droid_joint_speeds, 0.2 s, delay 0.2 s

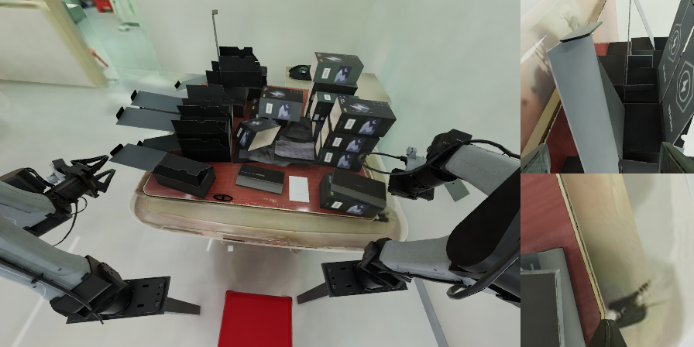R joints -38 72 45 -43 -3 -12, 211 -468 84, 29 -16 -94, -44 -90 2, 0. L joints 43 106 29 54 64 -64, 355 433 95, 91 -38 -17, 11 -16 98, 56. Camera -68 0 567, 61 -8 -79, -8 -100 4

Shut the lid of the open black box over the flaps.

[-0.01, -0.01, 0.00, -0.01, 0.00, -0.01, 1.00, -0.23, 0.07, 0.13, 0.09, -0.20, -0.16, 0.42]
